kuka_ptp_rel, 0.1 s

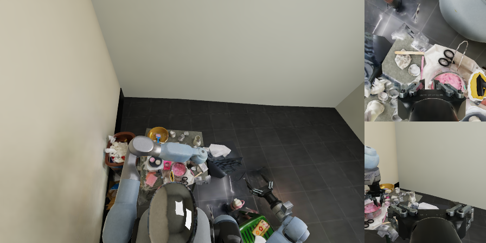R joints -93 70 102 117 28 -29 -74, 304 -454 302, 90 35 -25, 37 -93 4, 103. L joints -39 -92 84 -85 -11 32 69, 433 -93 97, 16 12 -98, -59 81 1, 21. Camera -55 -10 1253, 62 -1 -78, 2 -100 3

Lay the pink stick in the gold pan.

L: PTP_REL {A1 4.71, A2 -0.05, A3 -3.35, A4 0.99, A5 7.23, A6 -1.56, A7 3.01}
L: GRIP(19.7)
